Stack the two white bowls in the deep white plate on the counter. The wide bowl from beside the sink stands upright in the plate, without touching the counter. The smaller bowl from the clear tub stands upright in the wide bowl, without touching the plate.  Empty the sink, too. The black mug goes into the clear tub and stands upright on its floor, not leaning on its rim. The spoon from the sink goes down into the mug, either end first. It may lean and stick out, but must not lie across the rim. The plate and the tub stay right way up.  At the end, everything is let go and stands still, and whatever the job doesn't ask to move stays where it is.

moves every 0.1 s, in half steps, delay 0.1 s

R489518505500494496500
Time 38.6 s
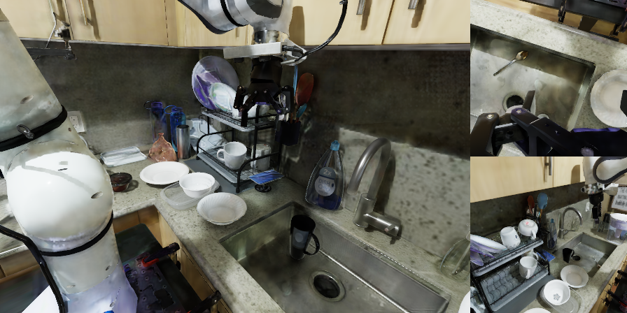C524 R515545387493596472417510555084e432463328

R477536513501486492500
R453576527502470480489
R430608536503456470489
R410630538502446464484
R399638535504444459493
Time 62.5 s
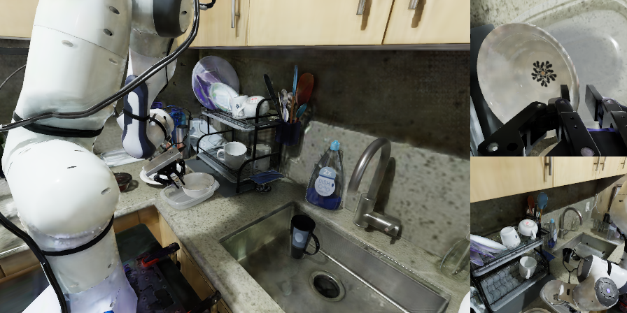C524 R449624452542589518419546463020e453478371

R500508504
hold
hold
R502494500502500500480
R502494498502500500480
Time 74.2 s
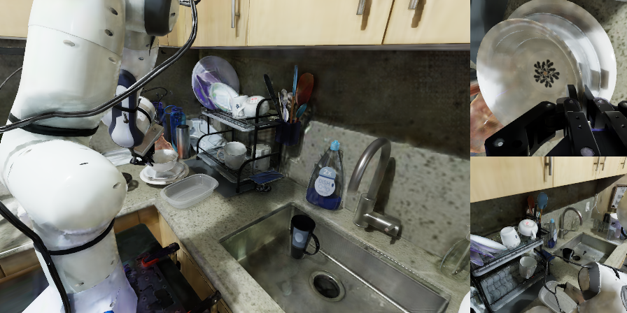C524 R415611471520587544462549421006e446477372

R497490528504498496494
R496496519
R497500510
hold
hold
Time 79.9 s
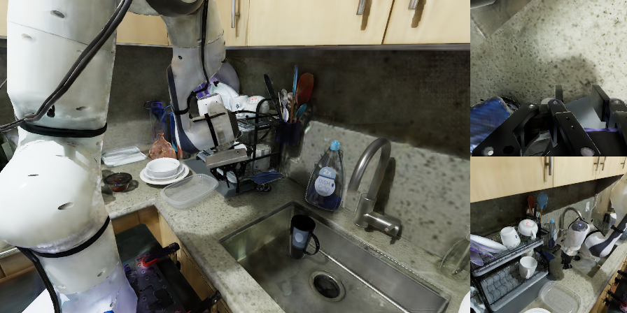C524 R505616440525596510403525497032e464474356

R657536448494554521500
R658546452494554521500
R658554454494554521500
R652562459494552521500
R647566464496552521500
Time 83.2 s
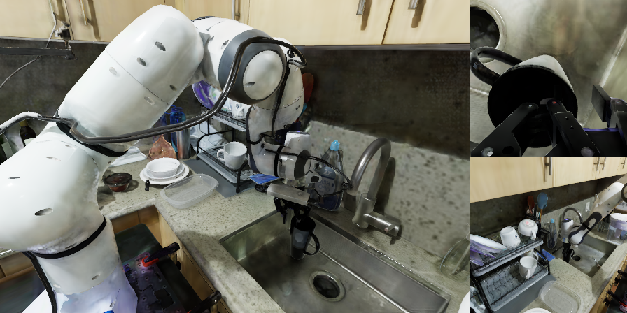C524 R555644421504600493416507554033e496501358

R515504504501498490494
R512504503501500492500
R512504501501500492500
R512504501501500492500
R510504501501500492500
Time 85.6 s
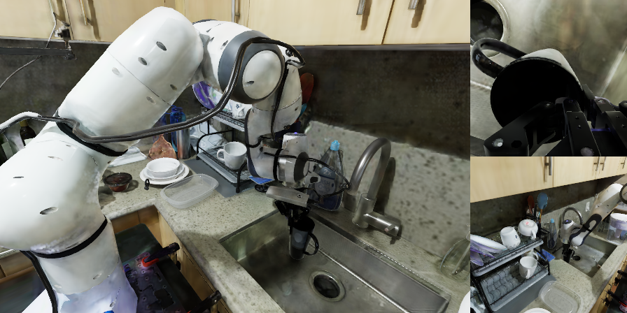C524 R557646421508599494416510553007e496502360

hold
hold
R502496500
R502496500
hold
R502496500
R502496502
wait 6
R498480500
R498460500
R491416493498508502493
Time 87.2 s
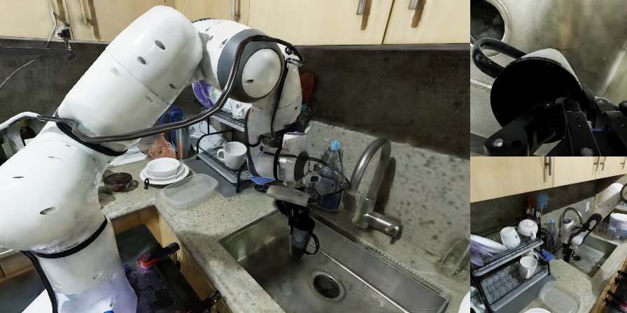C524 R557644421509599494416511554007e495500359

R482378484498518502493
R467346473498530504493
R454330463498538502493
R438334465498544502493
R424346470498546502493
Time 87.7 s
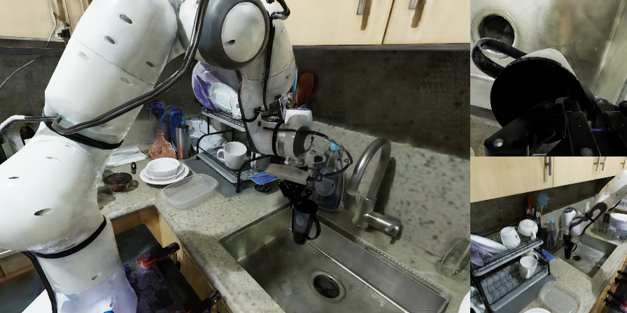C524 R556625420508599494423510563007e487490355

R410368486498546504493
R399386499498546504493
R387410519500546504493
R379426534500546502493
R365446551500546502493
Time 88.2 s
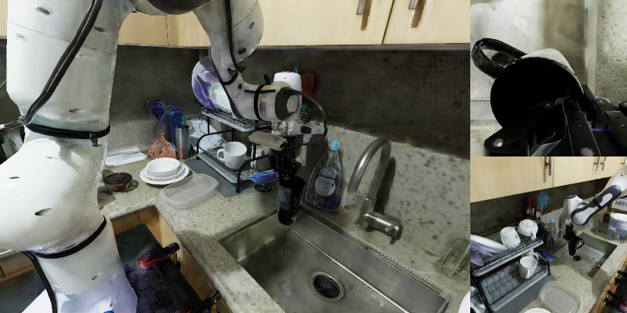C524 R542600419506599491445511583007e469474350

R356460564500548502493
R349470575500548502493
R348476581500548504493
R348478585500548504493
R349480587500548504493
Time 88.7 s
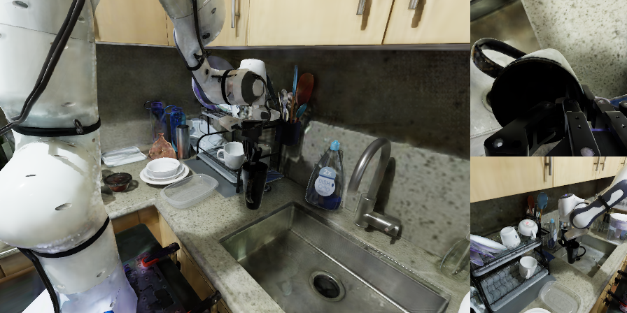C524 R516593431504599490472511595007e456469351

R351480587500548504493
R351480589500548504493
R351478591500548504493
R352476595501548506493
R356476596501546506493
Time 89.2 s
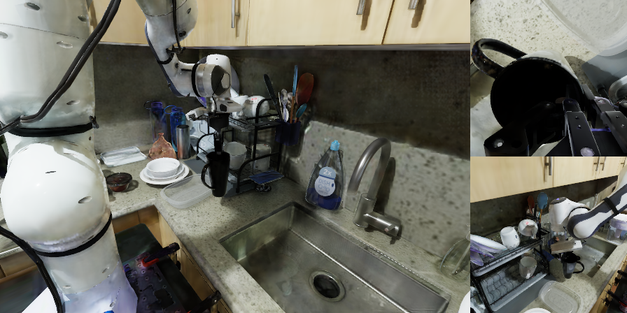C524 R484591448502599490505510599007e449469355

R360480598499544508493
R390488583499536510493
R417494570499528510493
R455500549497518512493
R478502537497510512493
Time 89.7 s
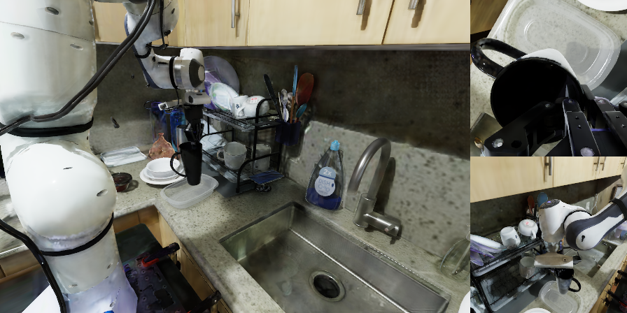C524 R461587460501600491527508596007e446469359

R489502527497506510493
R491500525499504510493
R490500523499502510493
R492498523499502510493
R492498521499500508493
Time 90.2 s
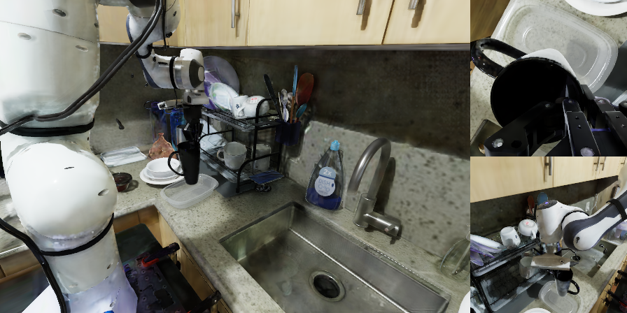C524 R460588461500600491530509595007e447470360

R494498517499500506493
R495500511
R496500504
hold
hold
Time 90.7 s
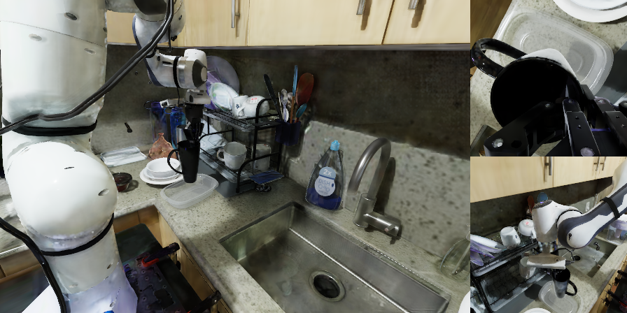C524 R460588464496599490531511594007e449472363

R500498496
R500498496
R502498496
R502498496
R502498496
R502498496
R502498496
R502508496
R502520496
R500548498
R500576500
R501588506
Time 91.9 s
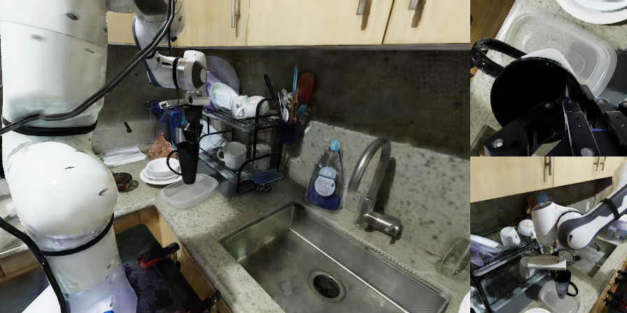C524 R459589463495599489530512595007e449472363

R503594512
R504576514
R504558516
R504540514506502495493
R506530513506502495493
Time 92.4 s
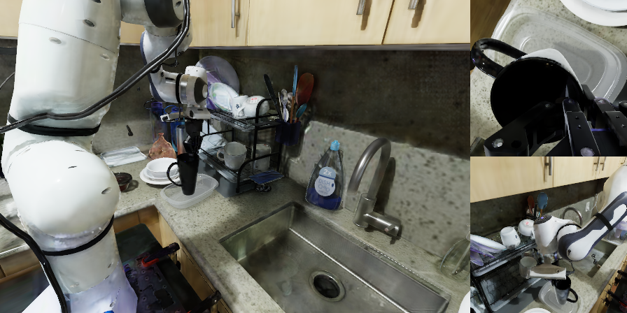C524 R458602463494599488529514595007e453475368

R505524511506502495493
R505522511506502495493
R505522511503502494493
R503522510503502494493
R503520510504502496521
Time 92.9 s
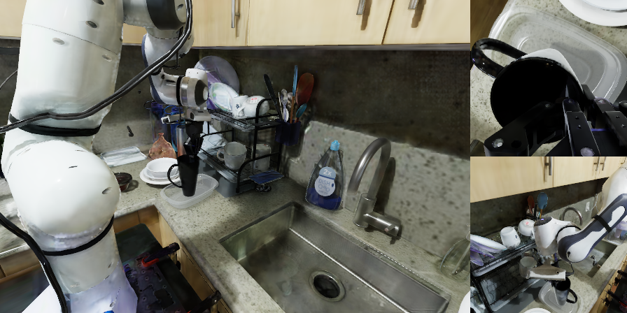C524 R459603463494599488529513595007e454476368

R503518512504502496521
R503518512506502495519
R505518511506502495510
R503518508
R500518502
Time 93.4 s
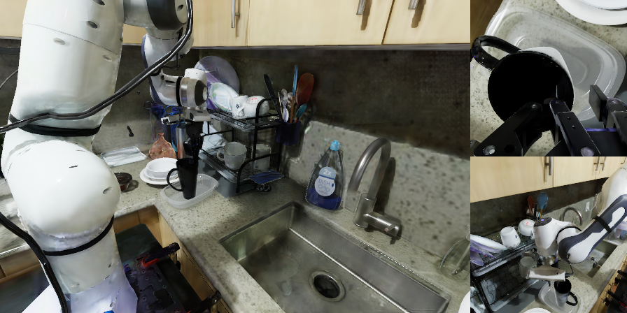C524 R459603464496599490530511595028e454476369

R500516500
R500510498
hold
hold
hold
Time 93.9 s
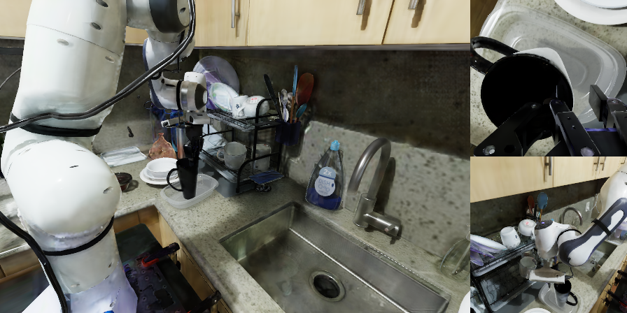C524 R459606464496599490530511595028e454477369

hold
R500482500
R500468502
R502432504
R502400504
R518398480498498502500
R529408457499494506500
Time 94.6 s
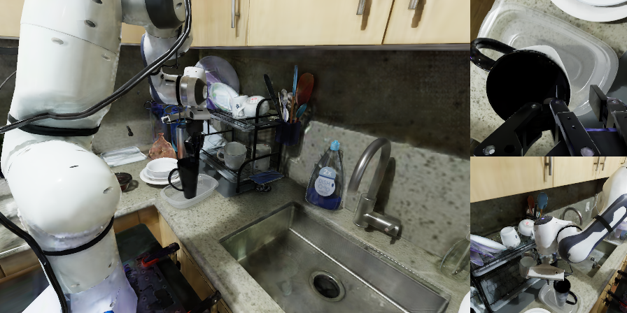C524 R460602465497600491531509595028e453476368

R557454415499492508500
R579496381499490510500
R595526357499488512500
R598540350503488512500
R596542353505488511500
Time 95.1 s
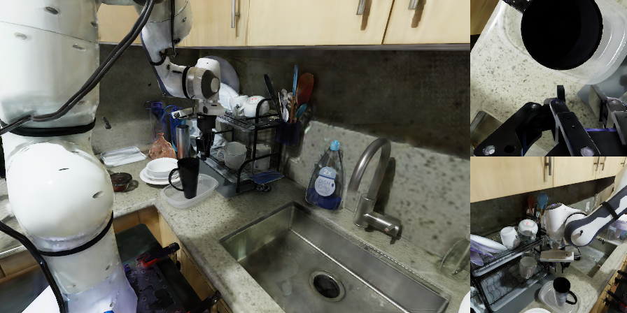C524 R474595451494599491527510596028e449470358

R593542355507488509500
R591538359507488509500
R591538361507488509500
R591538363507488509500
R592540367509488509500
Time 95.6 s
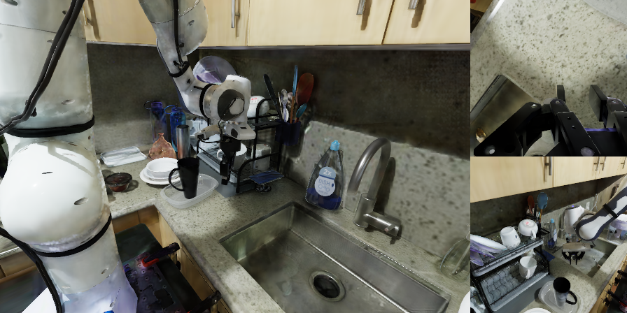C524 R495605425490599493520509598028e451468351

R592540369509488511500
R592542371509488511500
R595544375509486511500
R597550379509486511500
R597556381509488511500
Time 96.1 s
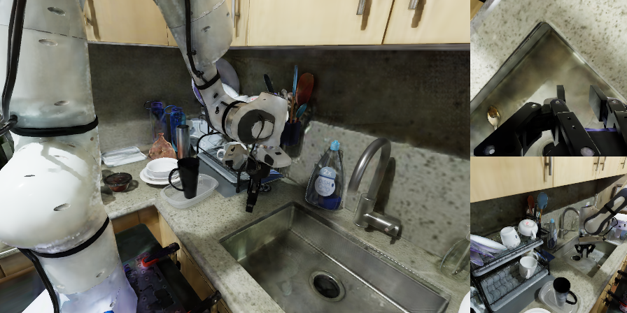C524 R515613398486599495513507599028e457468346

R600558384507488511500
R604558386508488513500
R610558389509486513500
R614562389509486511500
R614566389507488511500
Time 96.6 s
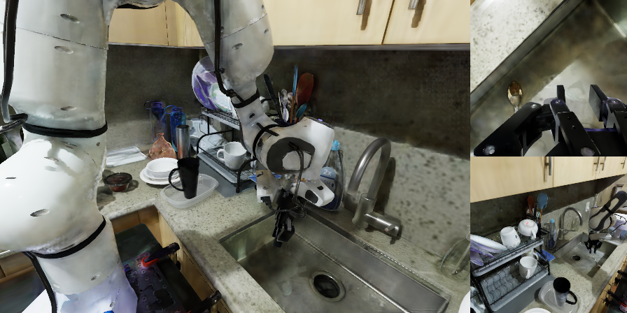C524 R533622373481598497507504600028e470473343

R613574395507488511500
R612584401505488511500
R609598411505490511500
R608608418503490512500
R607624430503492512500
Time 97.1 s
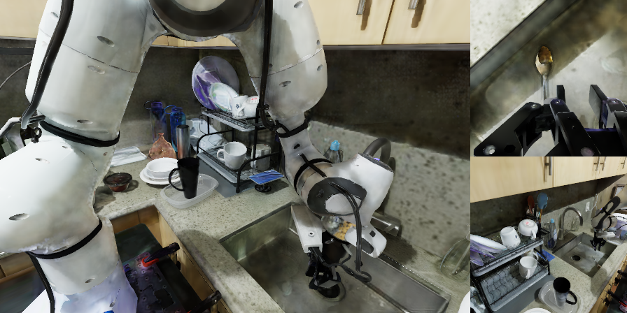C524 R553635352479598499503501600028e487485339

R608634438503494510500
R599630471503494510500
R593622500503496508500
R566582515503496508500
R542548515503496508500
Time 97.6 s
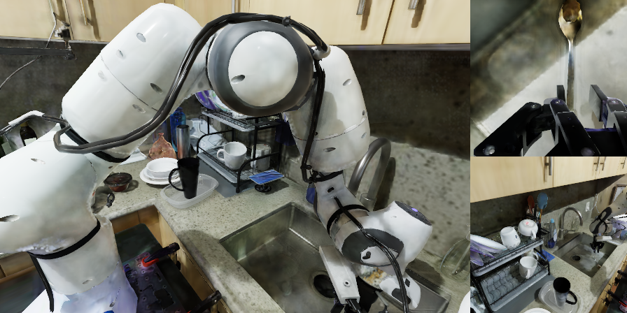C524 R569655343478597499501501600028e503504337

R521518512503496508500
R511500509503496506500
R505494508503498506500
R501496506503498506500
R499498506503498506500
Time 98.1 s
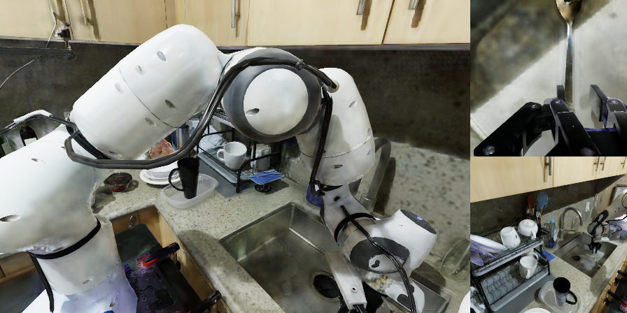C524 R574661344477597499501501600028e507512337

R499502506
R498504504
R498504502
hold
hold
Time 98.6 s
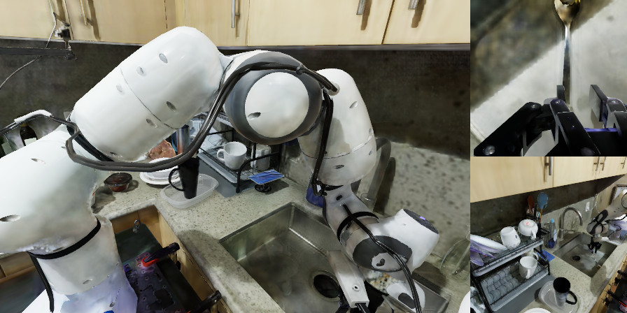C524 R574661345475597499499501600028e508512337

hold
hold
hold
hold
hold
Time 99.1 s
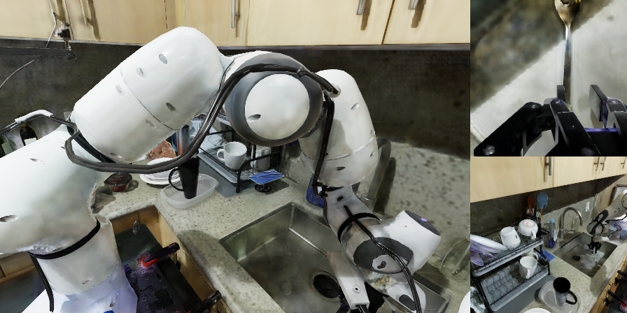C524 R574661345475597500500500600028e508513337

R500510500
R502524498
R504550496
R507572493
R509578495
R513578494
R516562498
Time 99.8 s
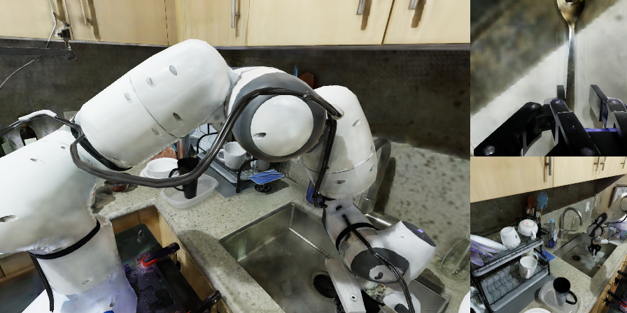C524 R572668344472596500500500600028e510518337

R516548498499500494500
R516532500499500494500
R516522500499500494500
R516514500499500494500
R514510498499500494500
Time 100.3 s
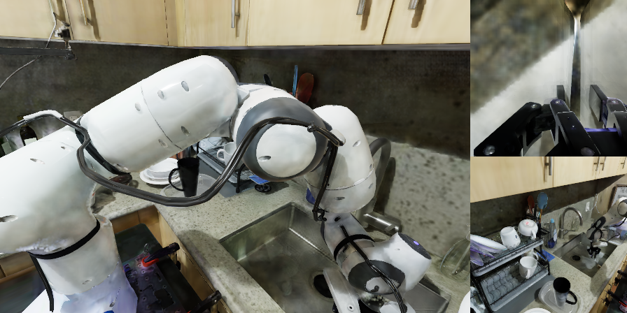C524 R573675344472596500500500600028e512524337

R512508499
R510508499
R508508499
R506508499
R504506500
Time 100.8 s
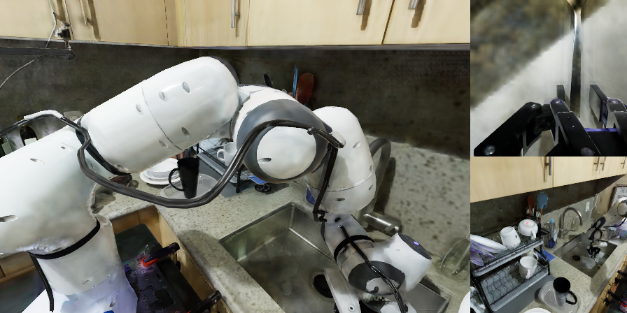C524 R574676344474596500500500600028e512525337

hold
hold
R500498498500500500472
R500498498500500500472
R500498498500500500476
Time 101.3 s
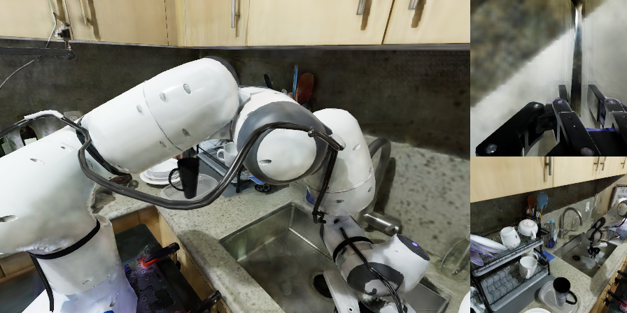C524 R574676344475597500500500600019e512525337

R500498500500500500486
R500498500500500500489
R500498500500500500489
R500498500500500500489
hold
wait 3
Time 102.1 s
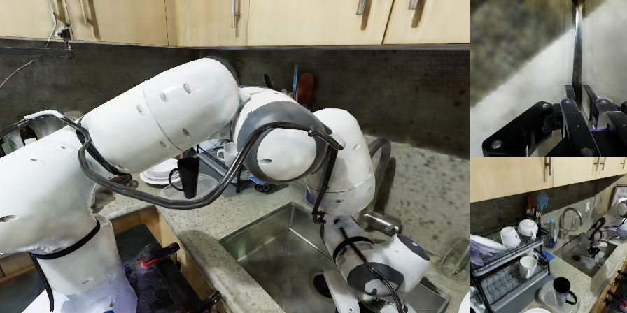C524 R575676344475597500500500600011e512525337

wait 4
R498478500
R498458500
R494412503
R487372506
R469336513
R454314519500500504490
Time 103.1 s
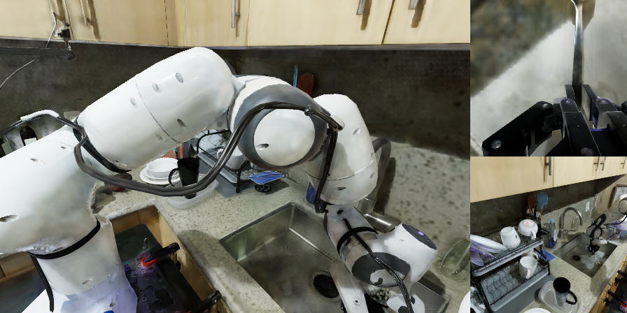C524 R578667345477597500500500600011e509518337

R433314534500498500490
R416322543500498498490
R394342560499498492490
R381356572501498488490
R369374587502498480490
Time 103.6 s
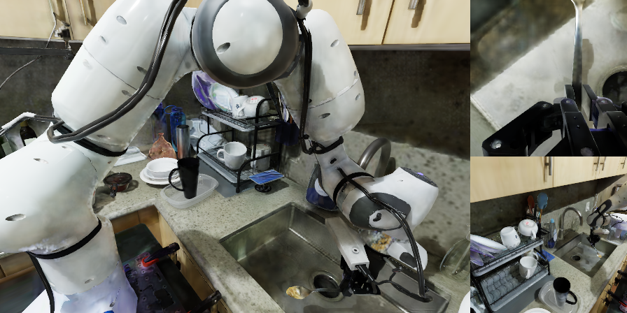C524 R573637353482598501497498600011e496494340

R362388598503496473490
R357396604505496469490
R355400607504496467490
R355400605504494465490
R358400600504494463490
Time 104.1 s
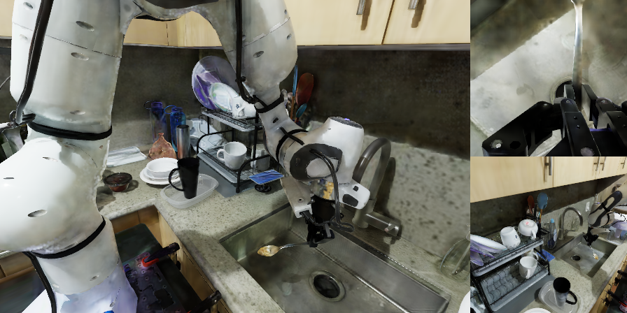C524 R556619373497600503493496600011e475476343

R362400598504494463490
R366400595504494463490
R370400595504492463490
R374402594504492463490
R378404594504494461490
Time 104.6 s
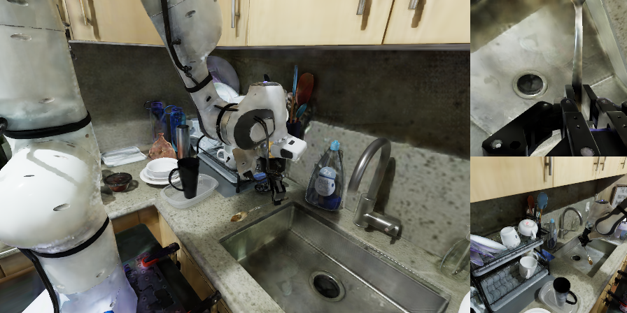C524 R531601398521597509486494599011e446465340

R381404592504494461490
R385406591504494459490
R389408591504494459490
R393408590502494460490
R397410588502496460490
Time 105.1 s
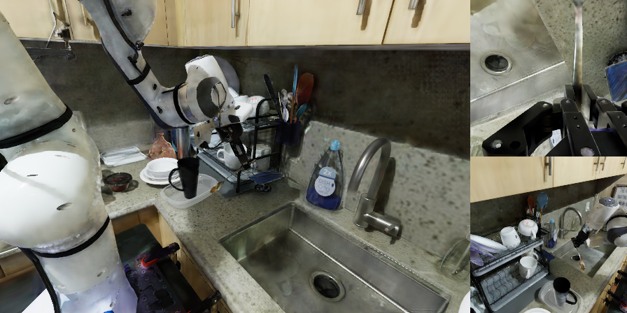C524 R508583422541590516478492597011e423464335

R401410587500498460490
R405406591499498458490
R408404597499498458490
R409404601499498456490
R414406600501498458490
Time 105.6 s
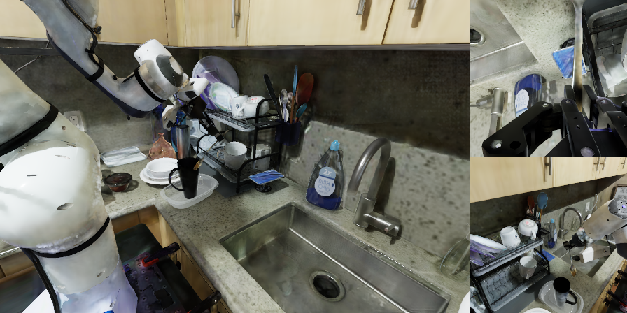C524 R486567442558578522471494595011e405468332

R421410601501498458490
R447428580500500466490
R468446560499502472490
R494468535498504480490
R510482517498506486490
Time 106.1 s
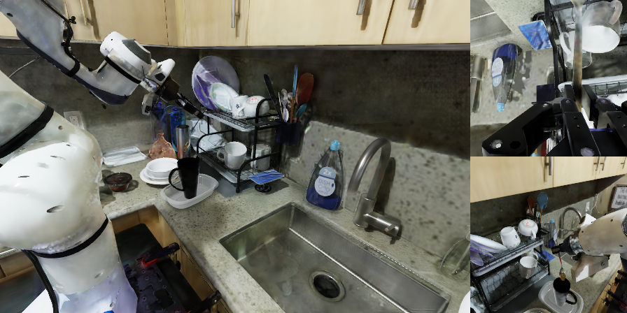C524 R470553458570566527466497594011e395472333

R517492506497506490490
R518496502497506492490
R514498500497504492490
R512498501497504492490
R508498501497504494490
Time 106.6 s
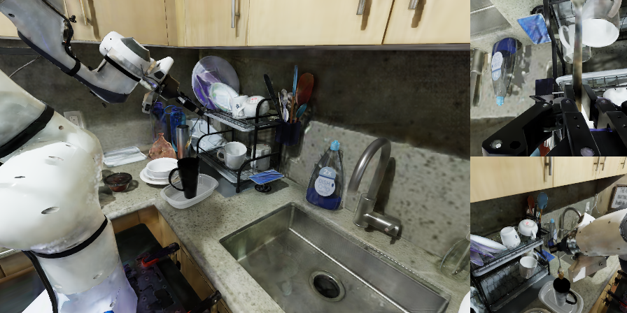C524 R470552460573564526467499594011e395473334

R506500501
hold
hold
hold
hold
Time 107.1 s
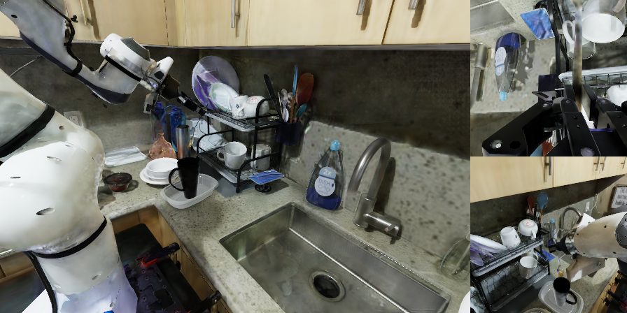C524 R471551460575562525469500595011e394473336

hold
hold
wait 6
R498510500
R498522500
R496552500
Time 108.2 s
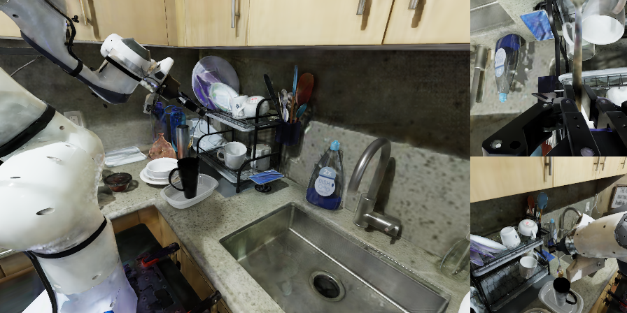C524 R471552460574562525468500595011e395473336

R498576498
R496596496502498498490
R494606497504498496490
R487606491507498489490
R481602488508498483490
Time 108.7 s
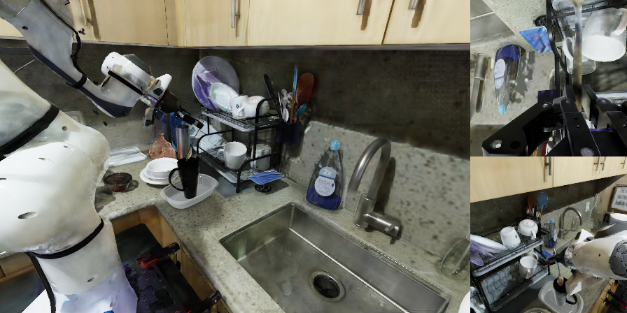C524 R469566460575562524469501595011e393475342

R478594484509498475490
R478590482511498469490
R484586482510498467490
R492582483510498467490
R503572488509498473490
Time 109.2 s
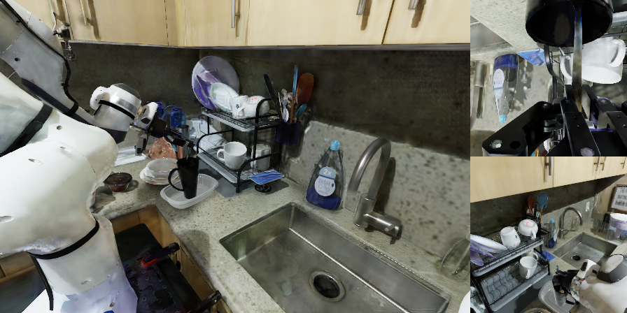C524 R461583458580554526469500595011e382484347

R511564493508500479490
R520546496505500487490
R522534500503500494490
R522518502
R520512502
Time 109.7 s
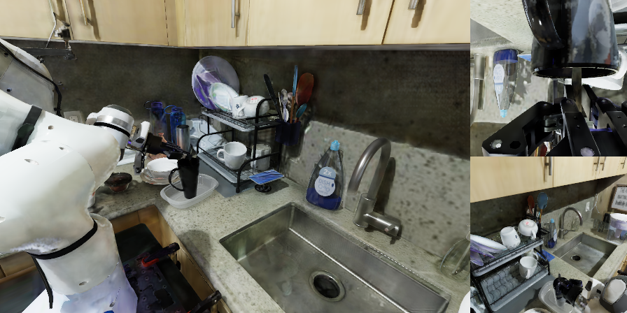C524 R459594456586543529468501595011e369497349

R516508502502502502514
R516508500502502502513
R514508500502502502512
R516510498
R514508498
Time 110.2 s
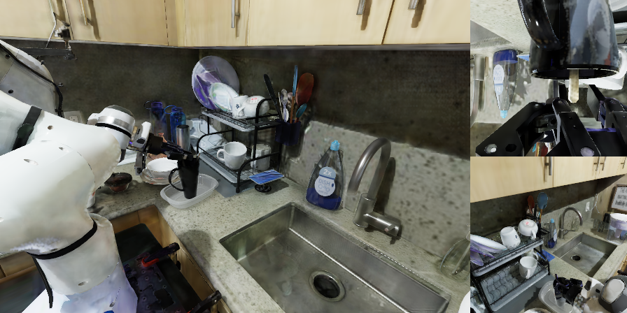C524 R459594457585543529468500595023e369499350

R512508497
R506504497
R502502496
hold
hold
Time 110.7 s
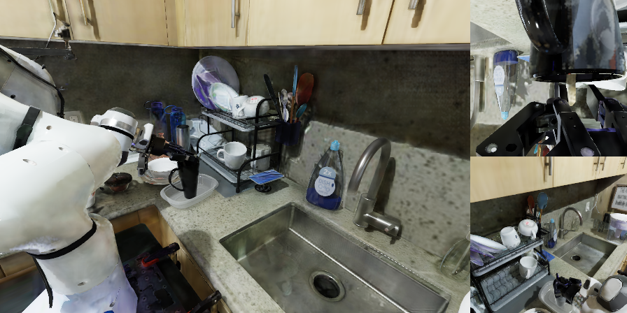C524 R461595457586543529469499595023e367501351

R498500496
R491492495
R485484494
R468464487
R458444481
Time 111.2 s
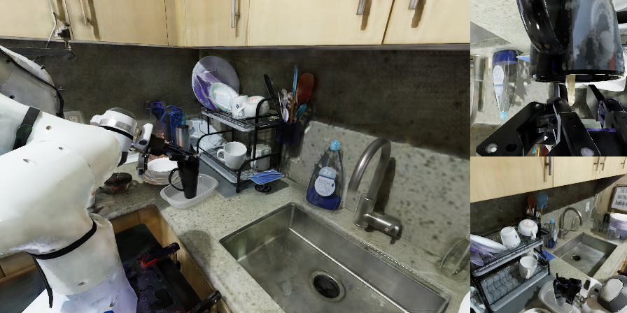C524 R460595457586543529468500595023e367501350

R447428474
R442422466
R443428462496504504500
R447434462494504505500
R462452466494506505540
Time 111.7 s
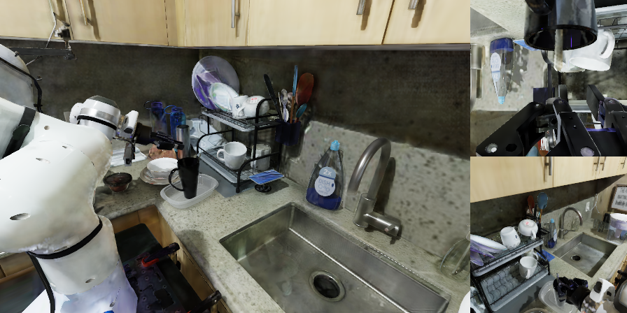C524 R450582456586540532466499594023e368496338

R475468471494506505540
R491484477494506505540
R500492482496506504540
R504494483496506504539
R504496485496506502530
